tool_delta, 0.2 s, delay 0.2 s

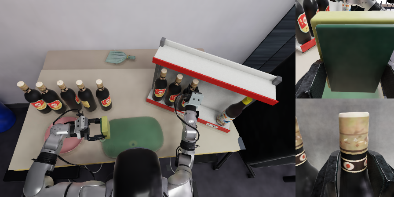R 268 623 429, 18 -15 97, 98 0 -19, 28. L -125 660 223, 98 14 16, 16 -2 -99, 57. Camera 855, 7 87 49, 100 -8 0

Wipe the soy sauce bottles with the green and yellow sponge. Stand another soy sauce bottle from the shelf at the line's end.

R577497480508514502472 L503498498501500501459
